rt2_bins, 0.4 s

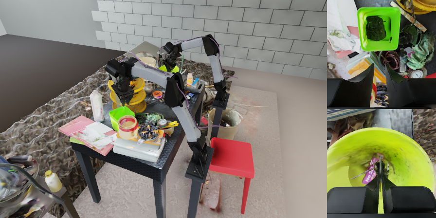R 453 -397 106, 51 -9 -86, -17 -99 0, 3. L 448 260 216, 40 -20 -89, -44 -90 0, 22. Camera -94 985 807, 32 -74 -58, -92 -39 -1

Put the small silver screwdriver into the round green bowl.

0 128 128 128 128 128 128 255 128 128 128 128 128 128 192
